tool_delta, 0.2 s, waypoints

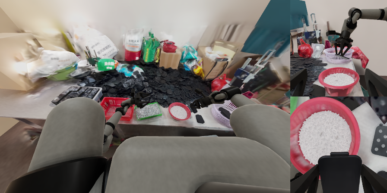R 392 523 403, -40 87 28, 86 26 44, 54. L 23 458 423, 96 -28 -2, -2 1 -100, 78. Base. Camera 677, 0 72 70, 100 0 0

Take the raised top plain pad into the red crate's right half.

R520462505514514486489 L502497501501500500499 B500500500
